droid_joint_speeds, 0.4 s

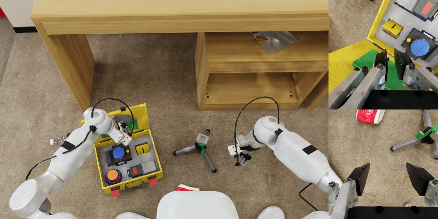R joints 8 29 -55 94 7 -13 -70, 416 -244 289, -6 26 -96, 97 25 1, 61. L joints 6 -35 32 -87 18 -18 66, 530 239 293, 21 -24 -95, -65 69 -32, 15. Camera -8 50 1581, 47 1 -88, 0 -100 -1

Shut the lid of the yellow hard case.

[0.00, 0.00, 0.00, 0.00, 0.00, 0.00, 0.00, 0.39, 0.02, 0.34, -0.46, 0.36, -1.09, 0.11, 0.21, 0.85]
